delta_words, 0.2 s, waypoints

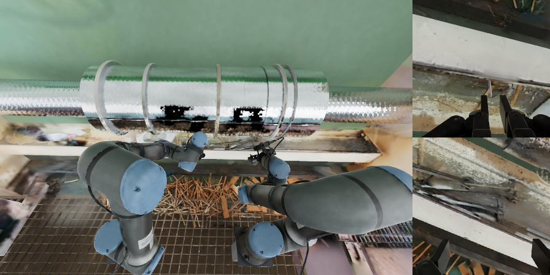R 326 811 558, 1 67 74, 91 -31 27, 87. L -86 845 634, -22 84 50, -95 -6 -31, 15. Camera 942, 1 77 64, 100 -2 0

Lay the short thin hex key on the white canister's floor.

R right 0 tipaway 0 L left 10 down 19 away 28 tipaway 4 cw 2 tipleft 1 open 1
